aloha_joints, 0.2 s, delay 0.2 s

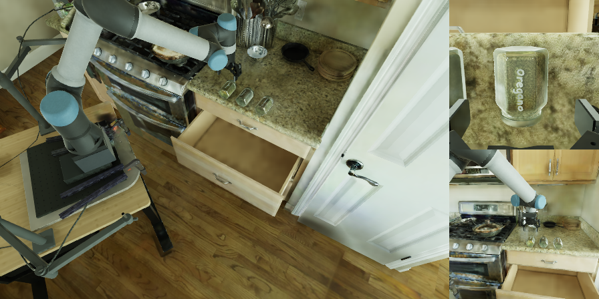R joints -187 -50 86 -126 -90 143, 700 48 118, 0 0 -100, -50 87 0, 85. Camera 230 -829 1017, 24 48 -84, 88 -47 -1
[-3.266, -0.878, 1.508, -2.203, -1.569, 2.494, 1.00]

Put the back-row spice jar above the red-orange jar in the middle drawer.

[-3.270, -0.796, 1.535, -2.313, -1.568, 2.489, 1.00]
